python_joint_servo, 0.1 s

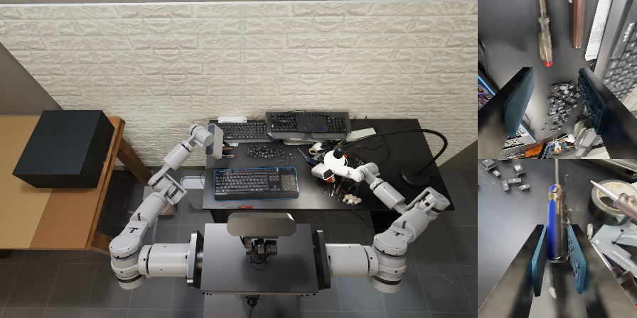R joints -45 41 29 -82 73 33 -12, 572 -341 29, 59 41 -69, 57 -82 -1, 17. L joints -143 -95 138 -57 -42 74 -126, 618 130 93, 23 -39 -89, 96 -5 27, 39. Camera -113 38 1283, 49 2 -87, 1 -100 -2
right.servo_j([-0.790, 0.713, 0.497, -1.432, 1.267, 0.575, -0.213])
right.gripper.move(0.017)
left.servo_j([-2.500, -1.650, 2.401, -0.999, -0.741, 1.288, -2.194])
left.gripper.move(0.039)

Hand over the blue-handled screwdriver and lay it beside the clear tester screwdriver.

right.servo_j([-0.801, 0.649, 0.491, -1.602, 1.156, 0.564, -0.056])
right.gripper.move(0.000)
left.servo_j([-2.524, -1.628, 2.416, -1.116, -0.794, 1.387, -2.139])
left.gripper.move(0.040)
